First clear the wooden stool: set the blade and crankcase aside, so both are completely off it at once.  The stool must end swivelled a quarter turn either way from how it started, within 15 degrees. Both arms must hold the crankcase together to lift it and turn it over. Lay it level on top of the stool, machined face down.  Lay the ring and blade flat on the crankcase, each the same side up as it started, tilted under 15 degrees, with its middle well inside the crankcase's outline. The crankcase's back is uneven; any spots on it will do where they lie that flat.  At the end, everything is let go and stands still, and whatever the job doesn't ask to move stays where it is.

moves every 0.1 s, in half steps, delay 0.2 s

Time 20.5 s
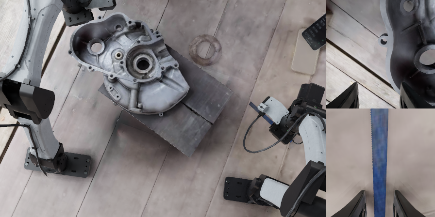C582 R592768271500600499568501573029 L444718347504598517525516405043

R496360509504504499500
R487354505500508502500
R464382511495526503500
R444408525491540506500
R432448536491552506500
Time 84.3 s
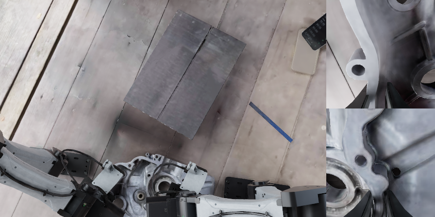C582 R512759220499600504592503462015 L451759222502600499582498443016

R496500501500500502485 L491502508505500503486
L491502508
L492502510
R496490501501500504490 L492494510
R494482501 L491488508
R494450501502500508490 L491460508
R494418501502500510490 L492430510
R495374503502500510490 L492388510
R492340502500500512490 L489360506
R494326509500500512490 L491348514
R497326517500502512490 L491348524
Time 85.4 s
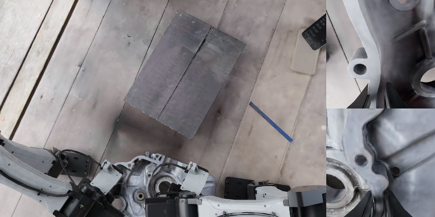C582 R513751220501600505592501462015 L451750222501600501582499443014

R502366540501502514490 L496388550498504498490
R507402564501502514490 L503424575497506495490
R509434576501500514490 L507456586496506491490
R507448578501500516490 L509470588499508496490
R507454576502500518490 L511476586500510500490
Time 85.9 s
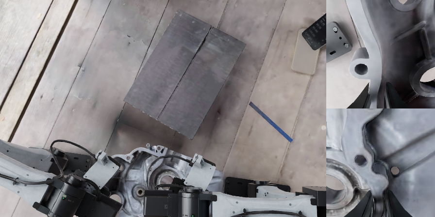C582 R515730227502600505592500460015 L453729230503600500582497443014

R509460574502498518490 L515482585502510502490
R504460548502496518490 L509484557500510502490
R502462549502496518490 L507486558501510504490
R503462556502498518490 L507488566499510506490
R504462571504498518490 L511488584500510508490
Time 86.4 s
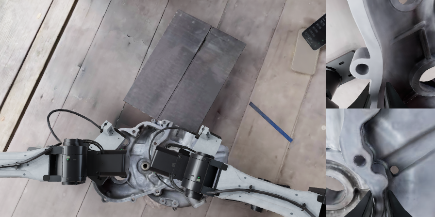C582 R518729242503600505590500457015 L456727246504600501582498442014

R498462553505496517490 L504490562501510506490
R494464552505494517490 L500492561501510506490
R492464561505496517490 L497494566499508506490
R493464577505494517490 L500492584502508508490
R491462559507492517490 L498492564503508505490
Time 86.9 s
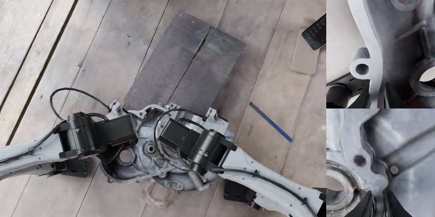C582 R522729253503600504589500454015 L460727259503600500580498440014

R491462559509492516490 L498492564503508505490
R494460564509496516490 L500492571503508505490
R496458580510496518490 L503490589503508505490
R492458563511492516490 L500492569503508505490
R492458563511492516490 L499492567505508505490
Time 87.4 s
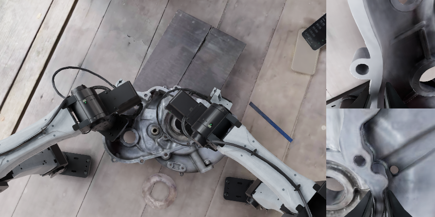C582 R524729266503600503588499452015 L463728273503600499579497438014

R493456567511494516490 L498490572503508505490
R496454582512496518490 L503488587503508505490
R492456563513494516490 L500490569505508505490
R492456563513492516490 L499492567505508505490
R493452567513494516490 L500490571505508505490
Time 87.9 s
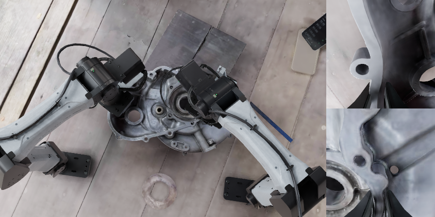C582 R528730280502600502587499450015 L466728288503600498577497437014

R496450584514494518490 L503488589505508505490
R494452564515492515490 L502490571507506505490
R492452563515492515490 L500492571507506505490
R493448569516496517490 L498488574505508505490
R496444584516496517490 L502486591505508505490
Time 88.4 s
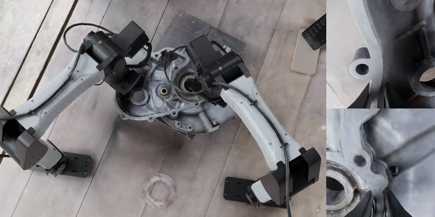C582 R531731292503600502586499449015 L469729301503600498576497436014

R492448563515494515490 L500490573507508505490
R491460559515492515490 L499500566507506505490
R490464553515494515490 L495504558505506507490
R489464549515496515490 L494502552505506507490
R485470536515494513490 L494510540507506505490
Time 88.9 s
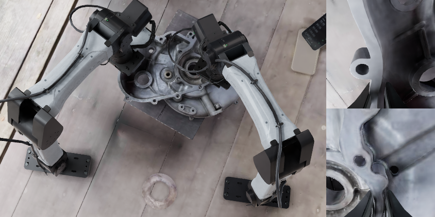C582 R533732304502600502585499448015 L472730314503600498575497434014

R484474522515494513490 L488512523507506505490
R482476512513494514490 L486512513507506505490
R482484510511494512490 L486516513507504505490
R482484510511494512490 L484512513507504507490
R482484510511496512490 L483506516510504508490
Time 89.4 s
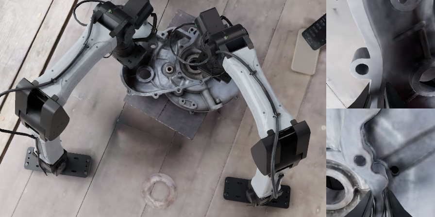C582 R534735308502600501585499448015 L473734318503600496575495434014

R484486509511496512490 L483506516510504510490
R482488504510496510528 L482504512510504510533
R483490497508496511528 L481504506510502510533
R482492491506496509523 L482502500510502508525
R484494481502496508500 L495492495506502501500
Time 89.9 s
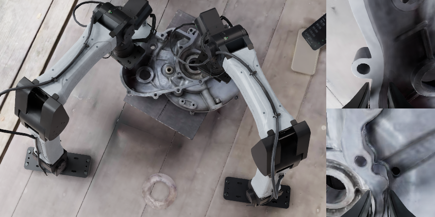C582 R534735308501600503586500448030 L472736318501600496575497434032

R485494478499496506500 L498490492506502499500
R488492482499498506500 L498490492
R489490486502498508500 L499490494
R489490486502498508500 L501490494
R489490486502498508500 L501490496
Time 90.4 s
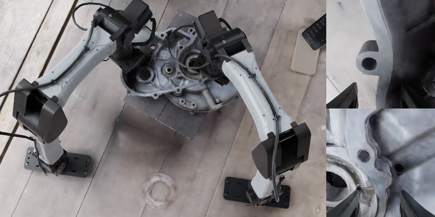C582 R533735307501600503586501449041 L470737318498600499574501433045

R489490488501498506500 L501490496
R488490490502498508500 L501490496
R490490490501498506500 L501490496
R490490490501498506500 L501490496
R490490490499498506500 L501490496
R490490490502498508500 L502490498
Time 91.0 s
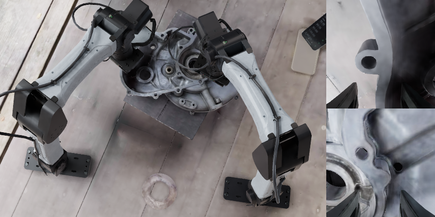C582 R533735307501600503586501450041 L470737318498600499574501433045

R490490490502500508500 L502492500
R490490490502500508500 L502494500
R490490490499498506500 L502496500
R490490490499498506500
R490490490501498506500
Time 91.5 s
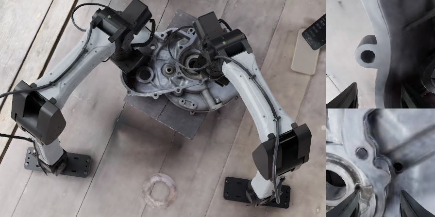C582 R533736307501600503586501450041 L470736317498600500574501433045

R488490492502498508500
R488482492502500512500 L502488500501496494500
R490476490503502514500 L502482500500492492500
R490458490505508525500 L502460500500482482500
R492440491509512533500 L504442499501474473500
R498442488513518542500 L503440505499466465500
R507452484513522546500 L502446512500462461500
R512470479514522548500 L505464515500460459500
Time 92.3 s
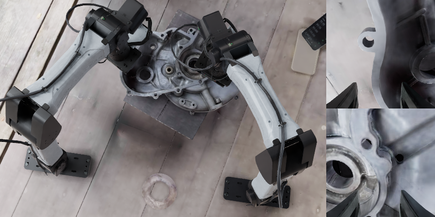C582 R532731306493600506584509447041 L470730316506600502578496438045

R509480484516522550500 L507482517500460457500
R508484488520522549500 L510496518497460456500
R507482495522520551500 L511498524499460455500
R508480498527520552500 L514494530503462453500
R508478500529518551500 L517490533504464450500
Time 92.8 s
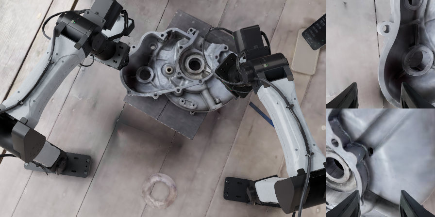C582 R539728301473595516569531435041 L468725316526596505589478459045

R508476498533518551500 L518486537504466448500
R508472500534516548500 L516484540506466446500
R510472500538514547500 L516484540506468446500
R513470502540514547500 L514484538505470444500
R516470499542512545500 L516478542507472444500
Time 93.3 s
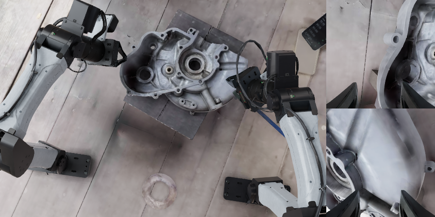C582 R545728298456583534547554430041 L467727317547587512588455481045

R516466499543510542500 L515476544507474442500
R518464498547508540500 L513474544509478441500
R518466496549506539500 L511470545508480439500
R516472497552502537500 L511470543510484437500
R514474497556498534500 L511468543512488436500
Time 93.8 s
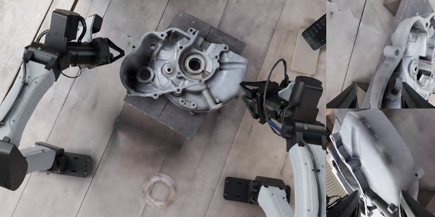C582 R553728295447564556522574436042 L466728320567571522573432499045

R508480498561490529508 L510470541512494436505
R502482502564484526508 L510470539514500436505
R495488503565476520511 L511478533514508436508
R489492504568468515507 L510492529512514436505
R487490505567464509511 L508500521511522443510
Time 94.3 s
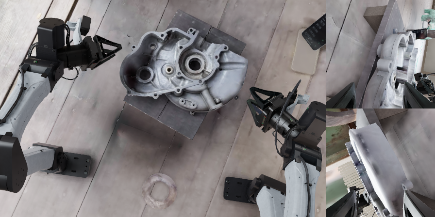C582 R559733293442539571502588453050 L466729324584546530546411507050

R484482501566462503507 L507496517514526448507
R485470499563464498500 L507484513518526458500
R485460497562466492506 L504484507520528465507
R486464491553470491506 L500486502519526474507
R485474485545472491500 L498494500516526478500
